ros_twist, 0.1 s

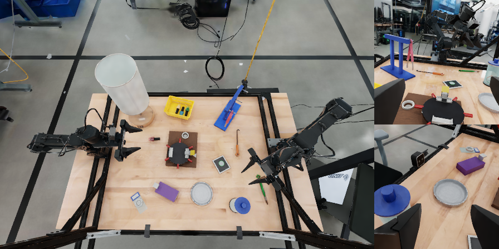R -147 -233 184, -43 77 -47, 86 51 7, 46. L 7 221 209, 5 -100 2, -99 -5 12, 80. Camera -253 6 932, 41 1 -91, 1 -100 -1

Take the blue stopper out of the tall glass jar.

right_twist: {linear: {x: -0.112, y: -0.011, z: -0.040}, angular: {x: -0.44, y: -0.25, z: 0.37}}
right_gripper: {position: 0.045}
left_twist: {linear: {x: 0.000, y: 0.000, z: 0.000}, angular: {x: 0.00, y: 0.00, z: 0.00}}
left_gripper: {position: 0.080}
